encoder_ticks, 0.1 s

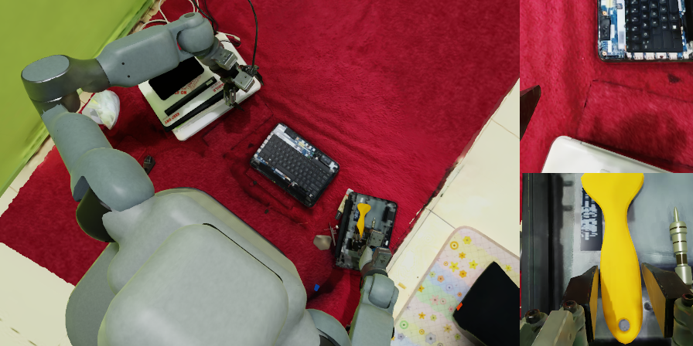R joints -94 45 21 88 26 -18 -17, 267 -341 26, 44 27 -86, 41 -91 -7, 32. L joints 43 -30 14 -88 -13 3 61, 379 210 197, 1 -61 -79, -100 -1 0, 100. Camera 172 27 1384, 3 2 -100, 60 -80 0
979,2563,2286,3053,2348,1845,1849,32,2534,1708,2207,1048,1899,2082,2747,100

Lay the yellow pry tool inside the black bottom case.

979,2563,2286,3053,2348,1848,1848,20,2534,1708,2207,1048,1899,2082,2747,101
